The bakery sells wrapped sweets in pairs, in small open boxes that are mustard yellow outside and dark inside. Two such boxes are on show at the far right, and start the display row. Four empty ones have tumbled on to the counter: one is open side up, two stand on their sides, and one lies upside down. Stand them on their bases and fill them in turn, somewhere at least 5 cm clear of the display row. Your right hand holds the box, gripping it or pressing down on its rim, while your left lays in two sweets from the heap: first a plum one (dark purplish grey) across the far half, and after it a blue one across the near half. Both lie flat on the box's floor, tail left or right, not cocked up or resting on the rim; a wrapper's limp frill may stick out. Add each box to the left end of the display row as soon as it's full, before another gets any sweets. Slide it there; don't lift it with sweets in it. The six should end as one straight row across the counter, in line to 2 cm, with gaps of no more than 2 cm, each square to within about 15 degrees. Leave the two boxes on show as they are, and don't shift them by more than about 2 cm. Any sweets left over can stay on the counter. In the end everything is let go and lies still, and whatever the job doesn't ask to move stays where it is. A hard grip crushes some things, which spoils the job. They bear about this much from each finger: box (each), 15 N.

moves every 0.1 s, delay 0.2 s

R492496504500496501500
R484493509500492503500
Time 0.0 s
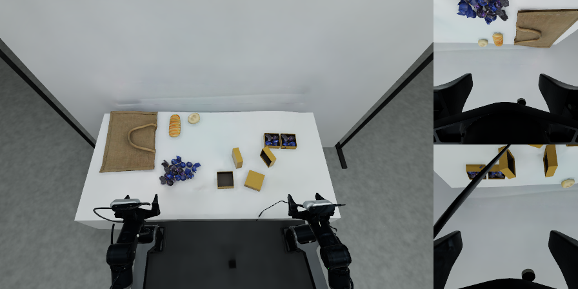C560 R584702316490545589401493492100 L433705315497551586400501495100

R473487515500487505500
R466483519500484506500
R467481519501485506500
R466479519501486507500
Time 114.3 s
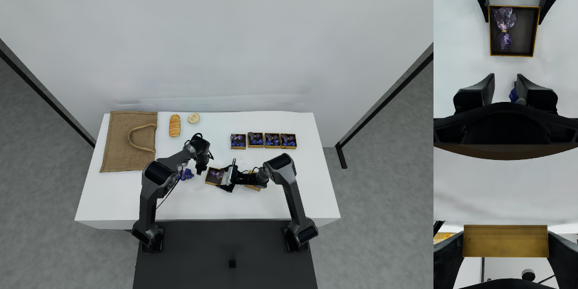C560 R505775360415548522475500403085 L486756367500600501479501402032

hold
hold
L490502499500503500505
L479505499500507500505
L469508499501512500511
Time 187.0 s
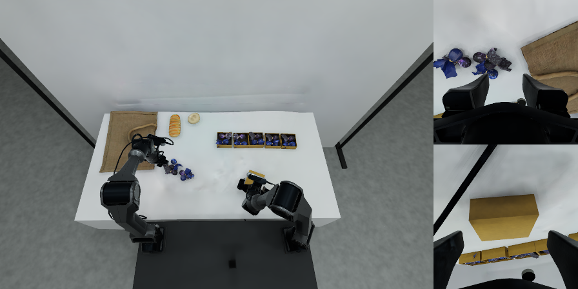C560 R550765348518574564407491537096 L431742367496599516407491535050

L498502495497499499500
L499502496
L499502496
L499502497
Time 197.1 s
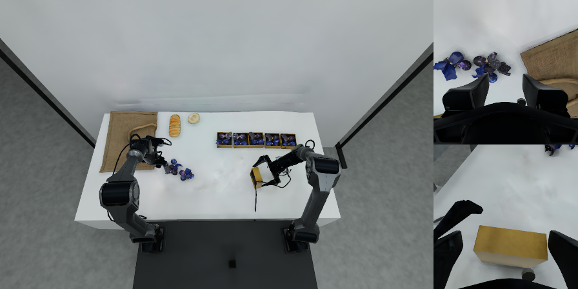C560 R554756355429566477463492593099 L430742366497599513406493532050

R500495506517478495500
R501495507516478495500
R501495506516478495500
R501495506515478495500
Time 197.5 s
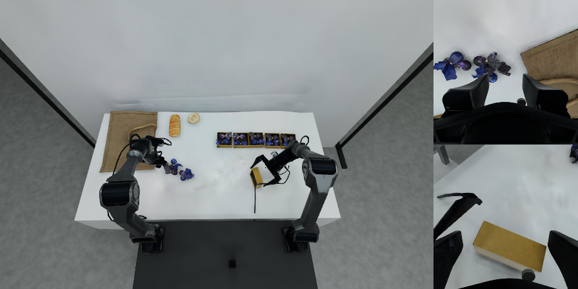C560 R553756354439574472442482579099 L430742366497599513406493532050

R500495506515478495500
R500494506515478495500
R500494507515478495500
R500494508515477495500
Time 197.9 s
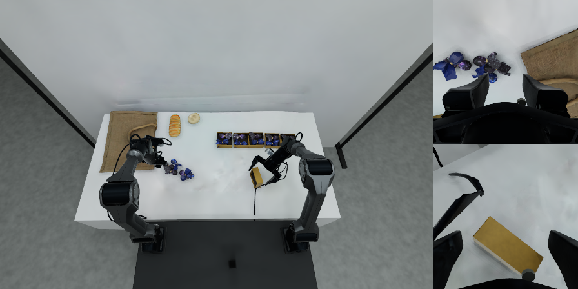C560 R553756354450580467424477560099 L430742366497599513406493532050

R500495508515477496500
R500495509514477496500
R500494509514477496500
R499494510514476496500
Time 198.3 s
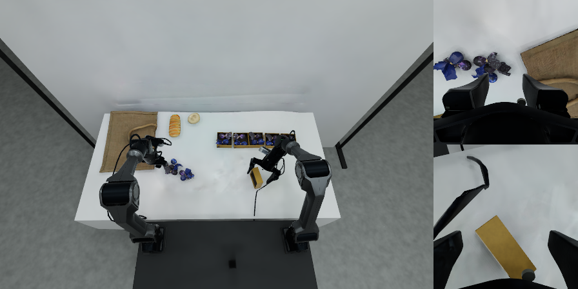C560 R553756353462586465410475536099 L430742366497599513406493532050

R499494509514476496500
R499494510513476496500
R499494510513476496500
R499493511513476496500
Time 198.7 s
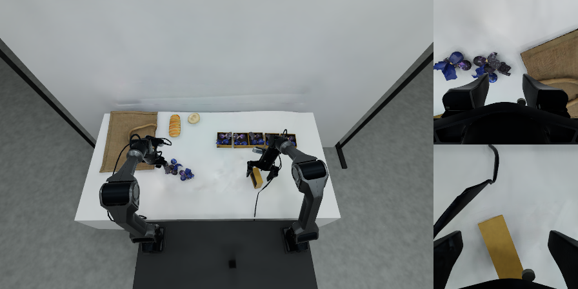C560 R553756352475591466403477509099 L430742366497599513406493532050

R498493511512476496500
R498493512512476496500
R498493511512476496500
R498493511511475497500
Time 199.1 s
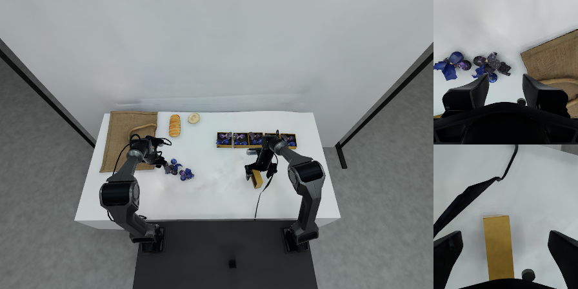C560 R553756352489594468403482481099 L430742366497599513406493532050

R497493512511475497500
R496493512510475497500
R496493512510475496500
R496493512509475496500
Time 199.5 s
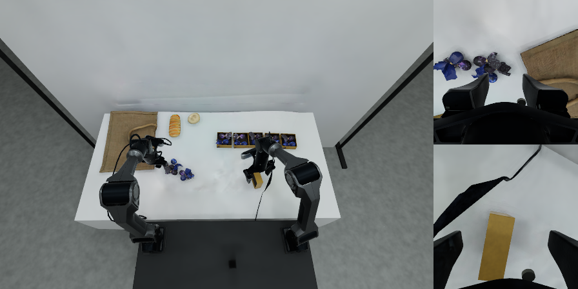C560 R553755352500596472410488458099 L430742366497599513406493532050

R496493512509475496500
R495492512509475496500
R495492512508475496500
R495492511507475496500
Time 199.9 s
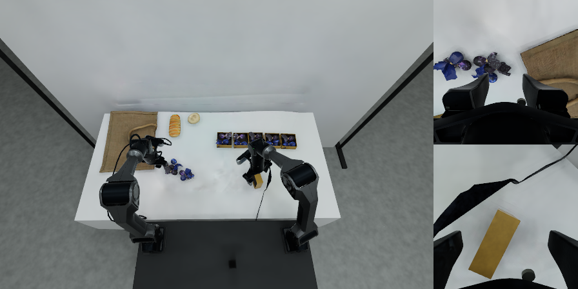C560 R553755352514597479426496432099 L430742366497599513406493532050

R495493511507475496500
R495493510506475496500
R495493509505474495500
R496494508504474495500
